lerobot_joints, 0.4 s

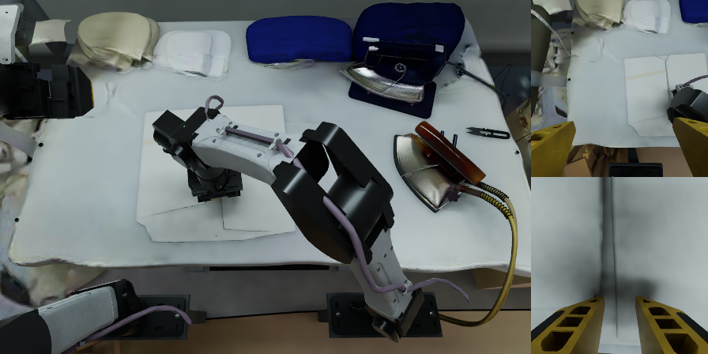R joints 52 124 92 -60 0 44, 244 80 23, -2 -2 -100, 15 -99 2, 29. L joints 14 77 99 -83 6 10, 278 289 320, 50 2 -87, 4 -100 0, 94. Camera -3 -15 699, 39 0 -92, -1 -100 0
{"right_j1.pos": 52.5, "right_j2.pos": 124.1, "right_j3.pos": 92.2, "right_j4.pos": -59.5, "right_j5.pos": 0.4, "right_j6.pos": 43.8, "right_grip.pos": 30, "left_j1.pos": 13.9, "left_j2.pos": 76.8, "left_j3.pos": 98.8, "left_j4.pos": -82.8, "left_j5.pos": 6.2, "left_j6.pos": 10.3, "left_grip.pos": 100}

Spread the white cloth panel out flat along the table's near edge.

{"right_j1.pos": 52.5, "right_j2.pos": 124.1, "right_j3.pos": 92.2, "right_j4.pos": -59.5, "right_j5.pos": 0.4, "right_j6.pos": 43.8, "right_grip.pos": 0, "left_j1.pos": 13.9, "left_j2.pos": 76.8, "left_j3.pos": 98.8, "left_j4.pos": -82.8, "left_j5.pos": 6.2, "left_j6.pos": 10.3, "left_grip.pos": 100}
